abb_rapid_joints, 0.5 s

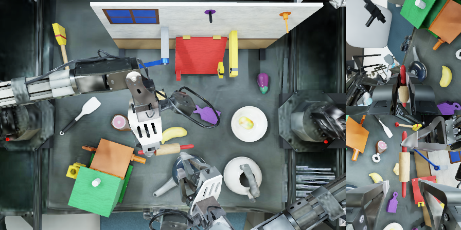R joints 34 9 -2 -50 82 39, -102 -35 271, 60 49 -64, 77 -13 62, 47. L joints 13 12 -5 -48 87 -2, -72 46 259, -73 -12 -68, 63 26 -73, 9. Camera 1 2 868, 2 -2 -100, 1 -100 2
T_ROB_R: MoveAbsJ [34.1,8.5,-2.3,-50.5,82.4,38.8], vmax, fine, tool0;
T_ROB_R: g_MoveTo 47.3;
T_ROB_L: MoveAbsJ [13.1,12.0,-4.5,-47.9,87.0,-2.1], vmax, fine, tool0;
T_ROB_L: g_MoveTo 9.4;

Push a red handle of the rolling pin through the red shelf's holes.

T_ROB_R: MoveAbsJ [34.0,7.9,-2.3,-50.6,82.4,38.8], vmax, fine, tool0;
T_ROB_R: g_MoveTo 45.9;
T_ROB_L: MoveAbsJ [13.3,11.6,-4.6,-48.0,87.0,-2.0], vmax, fine, tool0;
T_ROB_L: g_MoveTo 0.0;
